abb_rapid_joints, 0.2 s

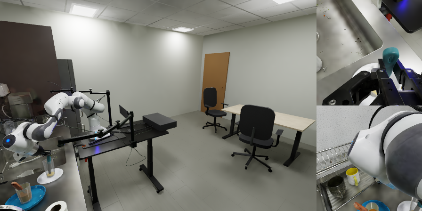R joints 47 52 1 -62 -9 70 -12, 409 389 350, -36 -60 -71, -86 51 0, 20. Camera 267 1637 984, -54 -80 -26, -83 56 0
MoveAbsJ [47.4,51.9,0.7,-62.1,-8.7,70.1,-12.2], vmax, fine, tool0;
g_MoveTo 19.9;

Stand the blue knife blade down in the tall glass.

MoveAbsJ [47.4,51.5,0.8,-63.2,-8.9,71.8,-12.4], vmax, fine, tool0;
g_MoveTo 50.0;
